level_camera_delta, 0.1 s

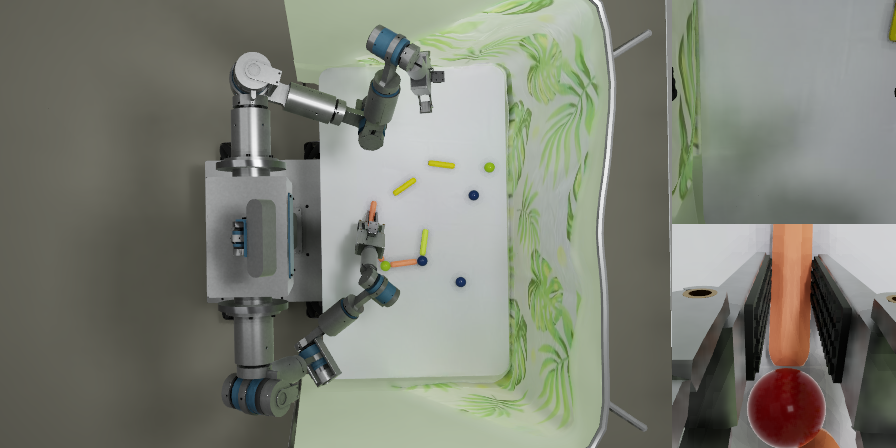R 161 1968 25, 10 87 48, 98 -1 -18, 18. L 289 1658 363, 28 96 2, 4 2 -100, 92. Camera 1991, 2 100 0, 100 -2 0

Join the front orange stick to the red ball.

R499500499500501500493 L500500500500500500500
